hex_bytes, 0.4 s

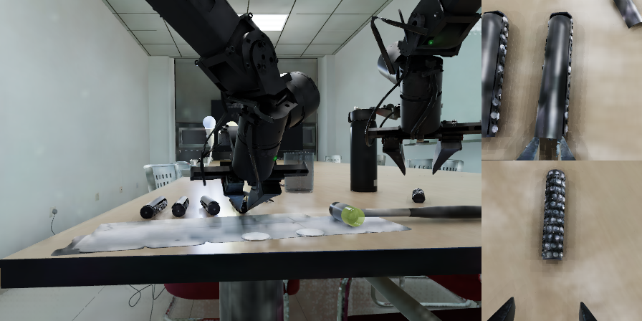R 323 26 558, 28 81 51, 87 0 -48, 40. L 4 81 493, -14 71 69, 98 0 20, 10. Camera 97, 0 2 100, 100 1 0

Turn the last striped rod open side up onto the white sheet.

8387FB88D8027FF7FE8C17F080678C7FA816813E22
